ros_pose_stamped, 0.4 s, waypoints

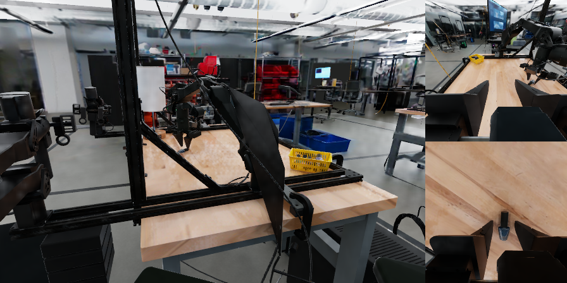R -158 9 34, 6 11 -99, 58 -81 -5, 37. L 53 210 215, -1 -97 -25, -100 1 0, 45. Camera -321 -1032 351, 27 92 -27, 96 -28 0
right_pose: {position: {x: -0.1581, y: 0.0094, z: 0.0338}, orientation: {x: -0.951, y: -0.304, z: -0.044, w: 0.043}}
right_gripper: {position: 0.0370}
left_pose: {position: {x: 0.0527, y: 0.2104, z: 0.2154}, orientation: {x: 0.557, y: -0.562, z: 0.429, w: 0.436}}
left_gripper: {position: 0.0452}

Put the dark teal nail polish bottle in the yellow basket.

right_pose: {position: {x: -0.1571, y: 0.0102, z: 0.0202}, orientation: {x: -0.951, y: -0.302, z: -0.044, w: 0.042}}
right_gripper: {position: 0.0375}
left_pose: {position: {x: 0.0528, y: 0.2104, z: 0.2152}, orientation: {x: 0.556, y: -0.562, z: 0.429, w: 0.436}}
left_gripper: {position: 0.0460}
